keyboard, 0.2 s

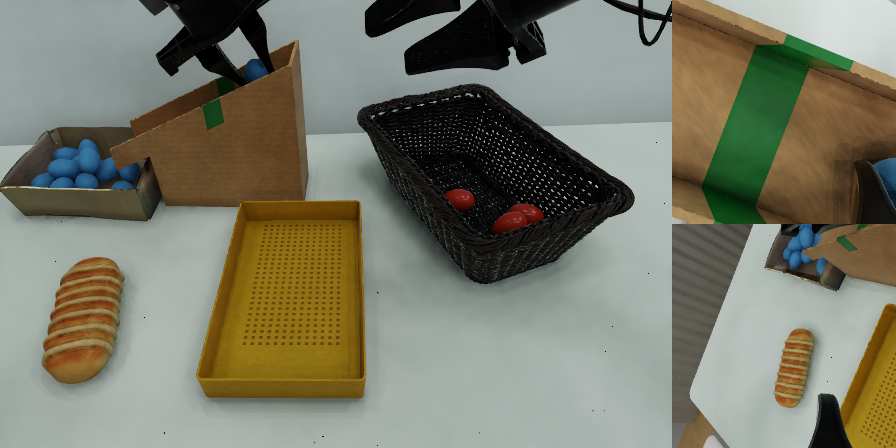R 45 138 361, -80 53 28, 60 71 37, 46. L -99 242 539, 35 88 32, 84 -45 31, 26. Camera 416, -2 66 75, 100 2 0

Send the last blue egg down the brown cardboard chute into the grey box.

L> x26
